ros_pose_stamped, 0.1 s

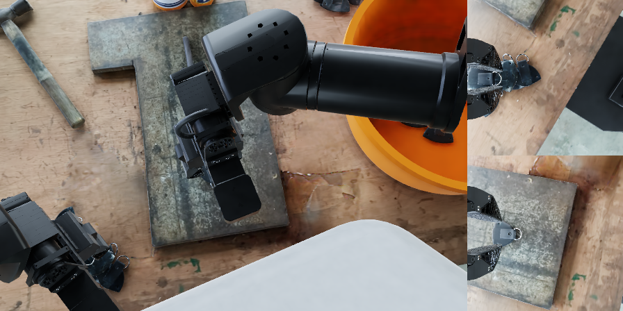R 378 6 61, 1 0 -100, -21 98 0, 32. L 263 217 50, 0 1 -100, -51 86 1, 20. Camera 144 12 839, 30 -5 -95, -17 -99 0
right_pose: {position: {x: 0.3780, y: 0.0063, z: 0.0607}, orientation: {x: -0.105, y: 0.995, z: 0.000, w: 0.003}}
right_gripper: {position: 0.0318}
left_pose: {position: {x: 0.2634, y: 0.2172, z: 0.0497}, orientation: {x: -0.265, y: 0.964, z: 0.003, w: 0.000}}
left_gripper: {position: 0.0204}

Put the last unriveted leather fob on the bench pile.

right_pose: {position: {x: 0.3661, y: 0.0045, z: 0.0501}, orientation: {x: -0.104, y: 0.995, z: 0.000, w: 0.003}}
right_gripper: {position: 0.0329}
left_pose: {position: {x: 0.2633, y: 0.2173, z: 0.0496}, orientation: {x: -0.266, y: 0.964, z: 0.004, w: 0.000}}
left_gripper: {position: 0.0332}
